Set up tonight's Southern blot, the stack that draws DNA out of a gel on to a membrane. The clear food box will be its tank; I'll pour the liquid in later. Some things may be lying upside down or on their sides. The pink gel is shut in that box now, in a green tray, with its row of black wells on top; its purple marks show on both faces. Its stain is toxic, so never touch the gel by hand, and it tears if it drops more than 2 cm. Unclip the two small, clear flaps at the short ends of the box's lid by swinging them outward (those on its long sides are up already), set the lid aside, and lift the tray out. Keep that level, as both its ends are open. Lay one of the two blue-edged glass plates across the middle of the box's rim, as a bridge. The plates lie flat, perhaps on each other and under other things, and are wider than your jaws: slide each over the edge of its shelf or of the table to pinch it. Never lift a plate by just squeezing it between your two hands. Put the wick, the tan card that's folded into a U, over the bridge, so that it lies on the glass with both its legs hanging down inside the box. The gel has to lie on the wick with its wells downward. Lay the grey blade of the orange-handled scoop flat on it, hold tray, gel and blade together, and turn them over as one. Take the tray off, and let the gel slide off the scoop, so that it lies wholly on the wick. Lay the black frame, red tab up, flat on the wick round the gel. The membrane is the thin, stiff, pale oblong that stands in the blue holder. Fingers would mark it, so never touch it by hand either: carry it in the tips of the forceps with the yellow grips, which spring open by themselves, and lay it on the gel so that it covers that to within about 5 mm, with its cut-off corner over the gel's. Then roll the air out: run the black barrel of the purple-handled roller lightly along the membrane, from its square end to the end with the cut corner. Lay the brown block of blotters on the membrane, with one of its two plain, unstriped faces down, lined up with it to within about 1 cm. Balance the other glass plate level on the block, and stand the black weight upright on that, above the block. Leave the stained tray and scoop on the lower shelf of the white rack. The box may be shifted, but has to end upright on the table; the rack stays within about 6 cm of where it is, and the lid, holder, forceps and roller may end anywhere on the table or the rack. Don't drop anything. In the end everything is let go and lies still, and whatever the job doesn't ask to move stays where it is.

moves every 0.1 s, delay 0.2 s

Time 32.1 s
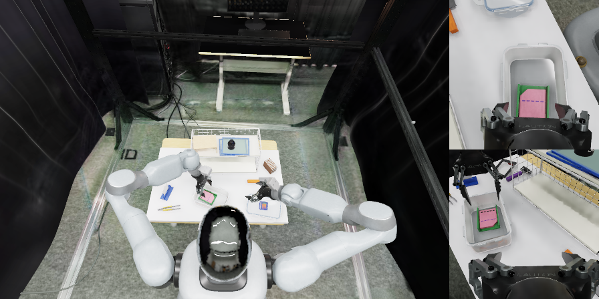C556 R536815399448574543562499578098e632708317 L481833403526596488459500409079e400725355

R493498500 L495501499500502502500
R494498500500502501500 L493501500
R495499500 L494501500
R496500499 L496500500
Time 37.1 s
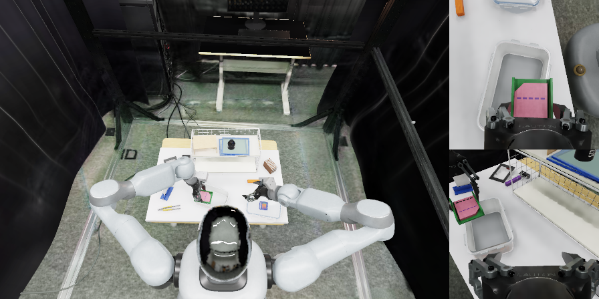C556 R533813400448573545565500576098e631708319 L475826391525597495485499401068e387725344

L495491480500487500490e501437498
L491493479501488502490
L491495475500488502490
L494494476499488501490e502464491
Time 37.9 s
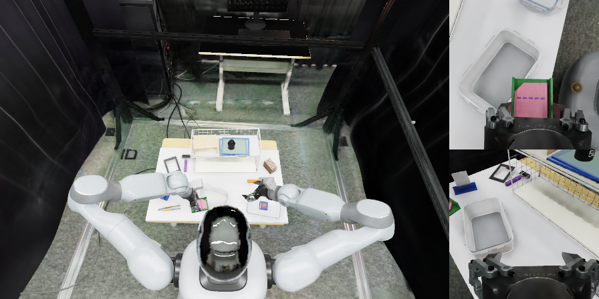C556 R533813400448573545565500576098e631708319 L471819377525597506525500403068e384698337

L494500483500487500490
L494502484499488500490
L493506487499487500490e498497495
L493509490500487500490e502494499
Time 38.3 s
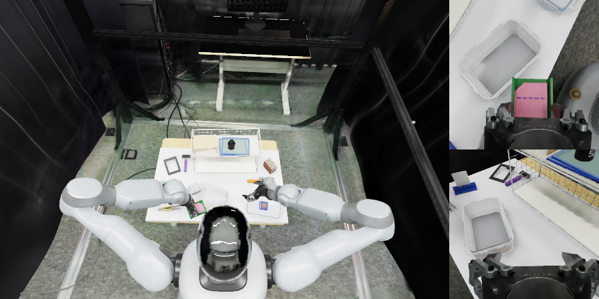C556 R533813400448573545565500576098e631708319 L467818370523597512544500410068e382694332

L491513492500487500490
L491515494500487500490
L490520496499487500490e506500509
L491522499499487500490e510498514
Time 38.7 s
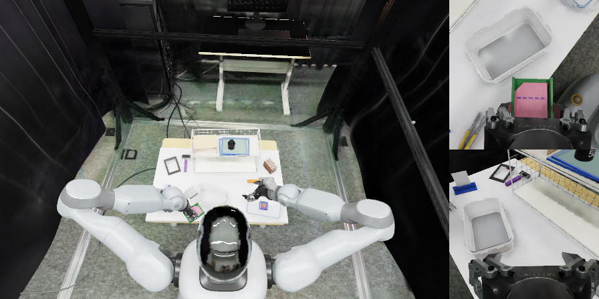C556 R533813400448573545565500576098e631708319 L464822368520597516560500420068e382694331

L487526503500487501490
L487529504500486500490
L487527504500487500490
L489522505500489500490
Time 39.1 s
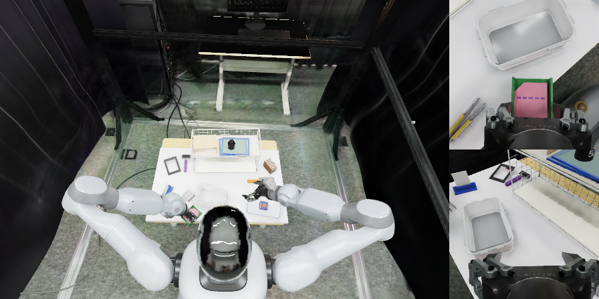C556 R533813400448573545565500576098e631708319 L460832368517597519575500434068e384697335

L492517505500491500490
L496509505501495500490
L498507504501497500490
L498508504501496500490
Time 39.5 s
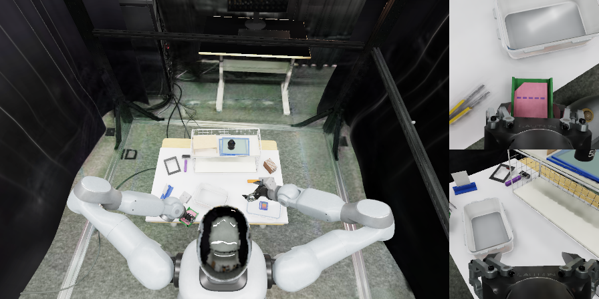C556 R533813400448573545565500576098e631708319 L456840369514597521584500445068e384703338

L497509503500496500490
L498507503500496500490
L498505503500497500490
L498505503501498500490
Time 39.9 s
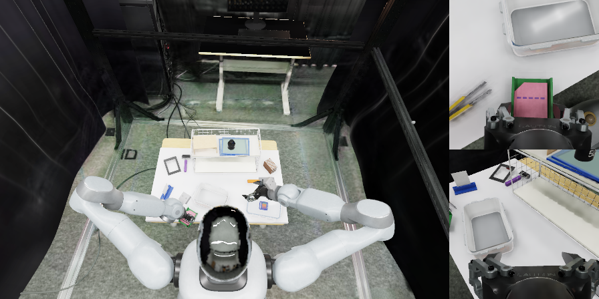C556 R533813400448573545565500576098e631708319 L454844370513597522586500449068e384705339

L498505503501497499490
L498505503500497500490
L499504503
L501501503
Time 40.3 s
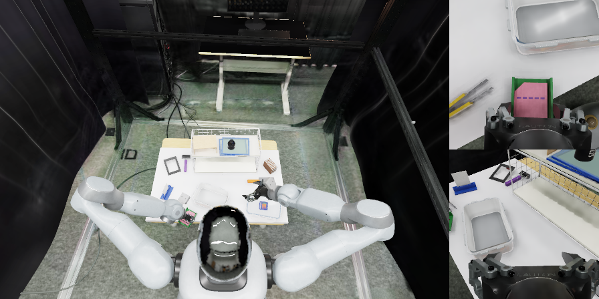C556 R533813400448573545565500576098e631708319 L453846370512597522588500453068e384707340

hold
L500499502
L500499502
L500499502
hold
L500503502
L500505501
L501507500
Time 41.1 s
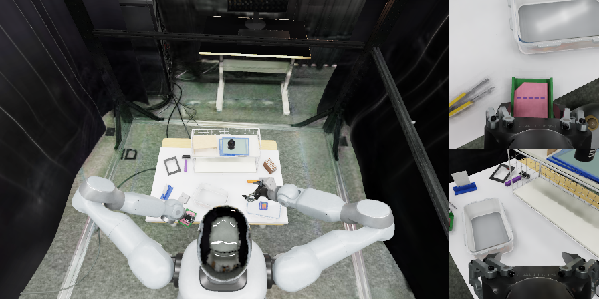C556 R533813400448573545565500576098e631708319 L453847371511597522589500454068e385707340

L501506500500500501490
L501506500
L501506499
L500504499
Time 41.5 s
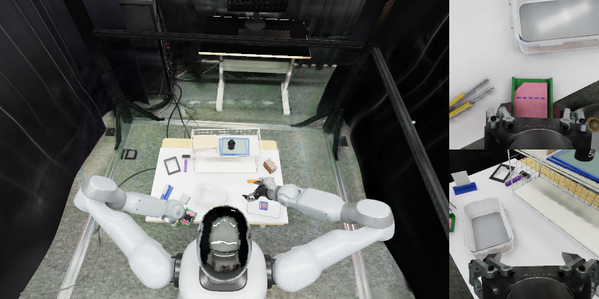C556 R533813400448573545565500576098e631708319 L453849371511597523589501454068e386709342

hold
hold
L500501501501501500516
L500501500500500500516
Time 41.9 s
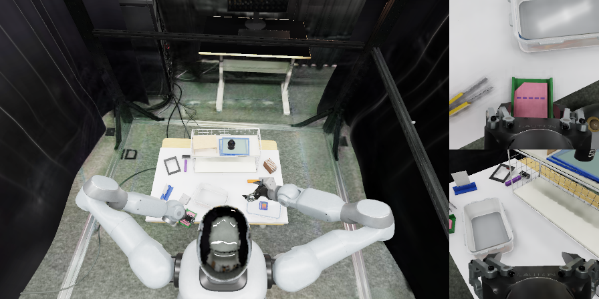C556 R533813400448573545565500576098e631708319 L453850371510597523589501454068e386710343

L500501498499500500513
hold
hold
hold
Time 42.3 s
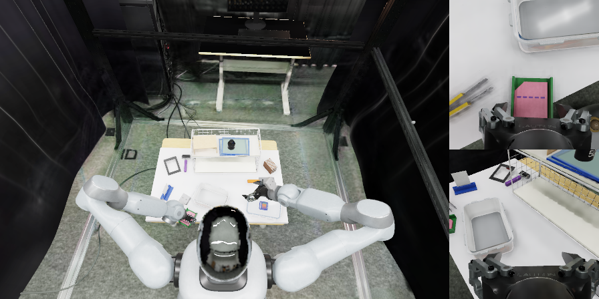C556 R533813400448573545565500576098e631708319 L453850371510597523589501454082e386710343

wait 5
R487506504500497500484 L499489501
R474513507500493501484 L499478501
R470516509500492501488 L500473500
R472518510500492500481 L496477505503503497500e482492473
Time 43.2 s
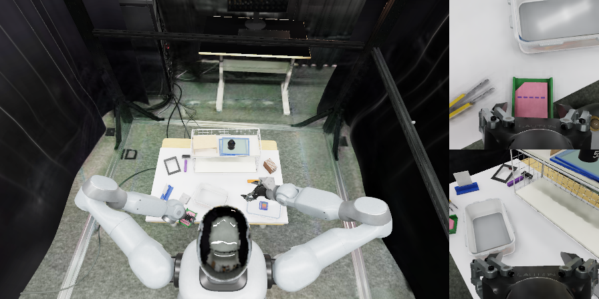C556 R529815400446572543562500578090e629708323 L453848371510597523588501453082e385708341

R470517510500492500483 L492479512506505495500e477496464
R471516511500492500488 L488481514507505495500
R472516510500492500481 L489481516507506494500
R471516511501493500483 L487482517507506494500
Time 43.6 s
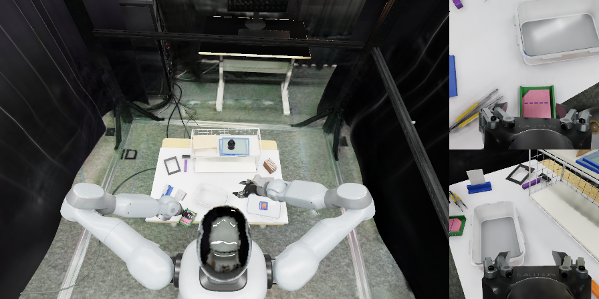C556 R516821404441572536552500585069e620710338 L451838375516595527586500449082e378704330

R471516511501493500488 L485482519507506495500
R471516510500492500480 L485482519507506494500
R471517512500492500483 L485482520508506494500
R471516512501492500488 L484483520508505494500
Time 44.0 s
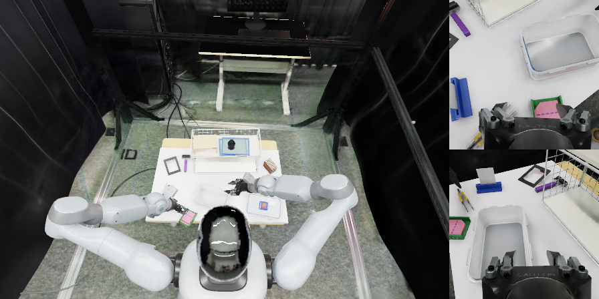C556 R504827408437572529542500591049e610714349 L447830382528590534579498439082e371704316

R484510508501496500500 L485481522508506494500
R497504504 L484481522508506494500
R502501502 L485483520507505495500
R502500502 L490491511504503497500
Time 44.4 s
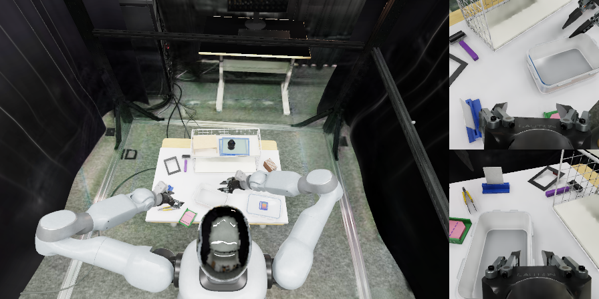C556 R494832411434571524534500594035e601718356 L443823391541582540572498431082e367706305

R502500502 L492492510503502498500
R502500501 L493491509503503497500
L492491511504503497500e498507492
L493493509503502498500e498507493
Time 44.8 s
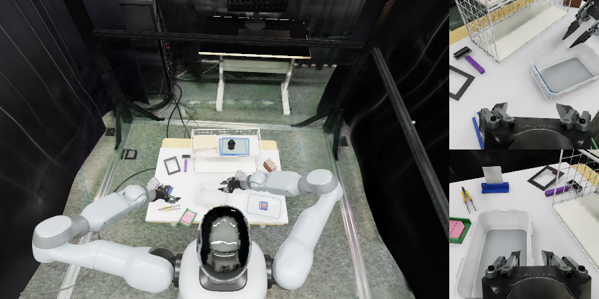C556 R495832411434571524535500594035e601719356 L440818395547578542568498426082e365708301

L495493508503501498500
L497493507503501498500
L497495505
L497495505502501499500
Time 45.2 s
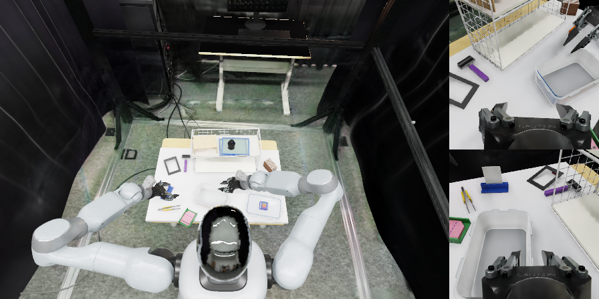C556 R495832412434571524535500594035e601719356 L437816398551575543565499424082e365710299

L497494506503502498500
L497495506
L497497504
L500498502
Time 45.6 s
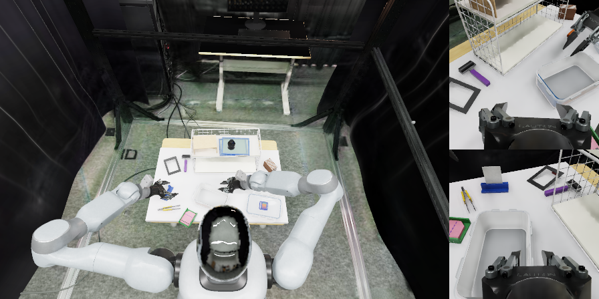C556 R495832411434571524535500594035e601719356 L437814400553573543563499423082e365710298

L501498502
L501498502
L500498501
L500498501
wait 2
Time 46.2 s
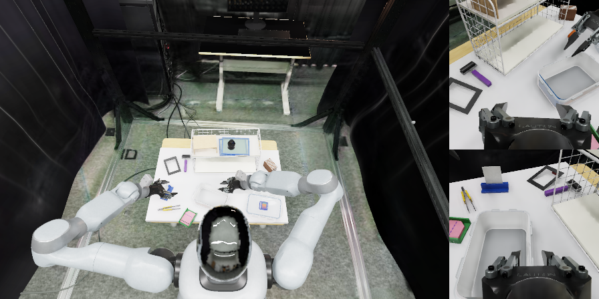C556 R495832411434571524535500594035e601719356 L436814400554572544563499423082e365710298

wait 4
R494507503
R489512504
R486513504
R489509504
R492507504
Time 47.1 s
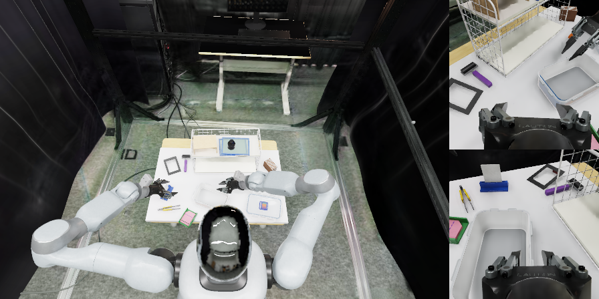C556 R493835412434571524534500594035e599721357 L436813401554572544564500423082e365710298

R493506503
R494506502
R494505501
R495504502
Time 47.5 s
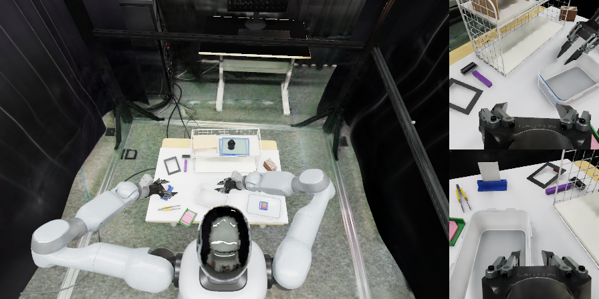C556 R490838414434571524535500594035e595723359 L436813401554572544564500423082e365710298

R494504502
R494504502
R496503500
R498501501499500500465
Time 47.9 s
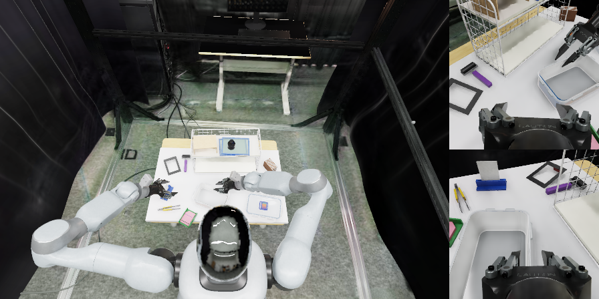C556 R488840414434571525535500594035e594725360 L436813401554572544564500423082e365710298

R499500500499500500465
R498500500500500500477
R498500500500500500495
R499500500500500500495
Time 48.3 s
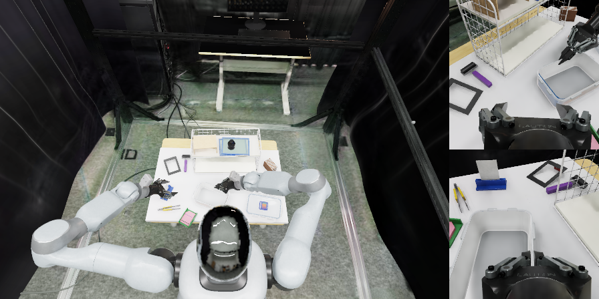C556 R488840415435572524535500594006e593725360 L436813401554572544564500423082e365710298

R499500500500500500495
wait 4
R510500500500508500495
R521499500500517500495
R525500493499519500495
R522500490499518500495
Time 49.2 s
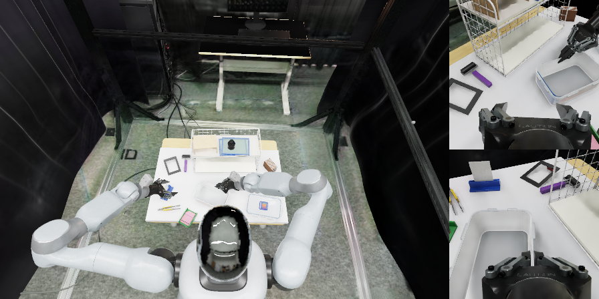C556 R490840416437572531543499590007e595725359 L436813401554572544564500423082e365710298

R521500490499518500495
R522501491499519501495
R521501490499519501495
R521501489499519500495
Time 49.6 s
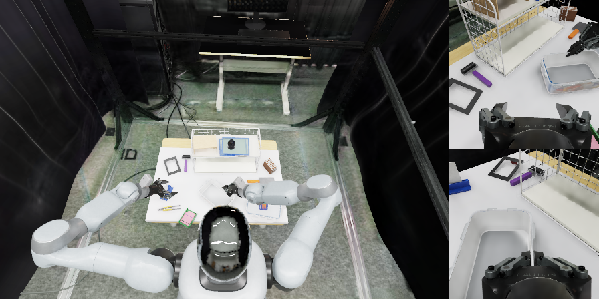C556 R500840415447572545564499577007e603726354 L436813401554572544564500423082e365710298

R511500491499510500495
R509500492499509501495
R513500495500512501495
R511501493500511501495
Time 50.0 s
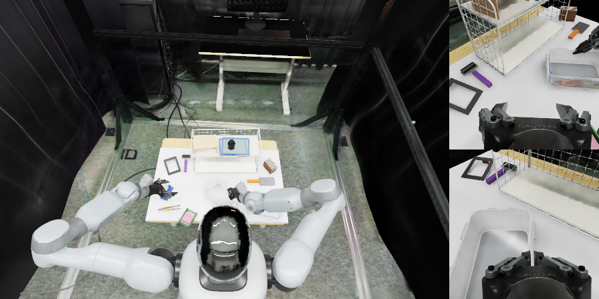C556 R508840412460572557582499558007e607730351 L436813401554572544564500423082e365710298

R506501494499506500495
R505501495499506500495
R507501497500507500495
R505501496500506500495
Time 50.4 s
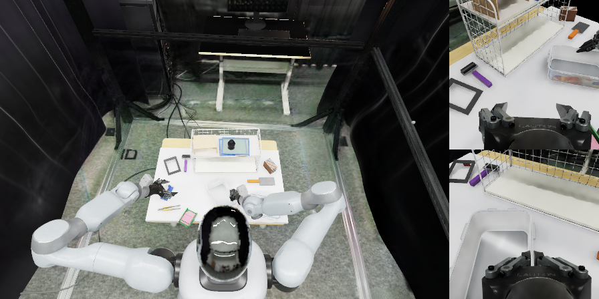C556 R512840411468572562589499546007e608732350 L436813401554572544564500423082e365710298

R505501496500505500495
R505501496500505500495
R506501496499505500495
R505501496499504500495
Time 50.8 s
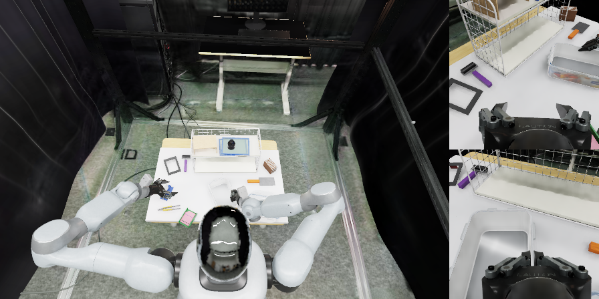C556 R515840410474572565592499538007e608734350 L436813401554572544564500423082e365710298

R503501497
R501501498
R501501499500501500523
R501501499500501500523
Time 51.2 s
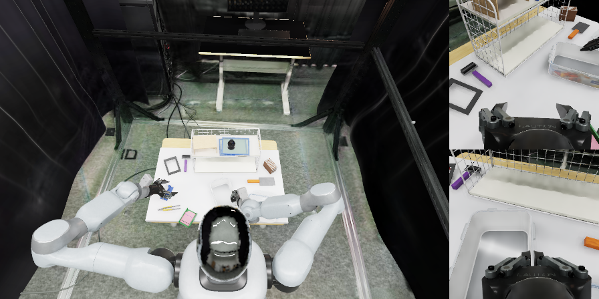C556 R516840409477572566594499534007e608734350 L436813401554572544564500423082e365710298

R499501499500500500519
R499500499500500500506
hold
hold
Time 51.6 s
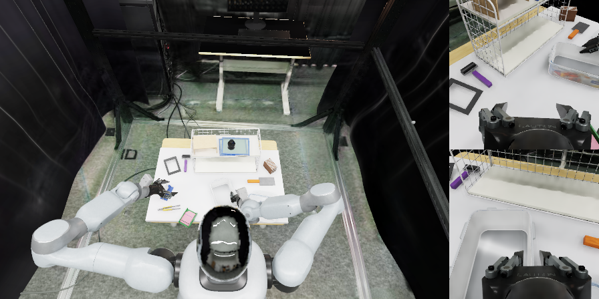C556 R516840409477572566594499533028e608734350 L436813401554572544564500423082e365710298

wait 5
R500485500 L512484510501500499500
R500469500 L524467519502499498500
R506456508502501501500 L532460527504500498496
R512455513 L533466526503500498500
R515460515502502501500 L530477524502500498493e506492524
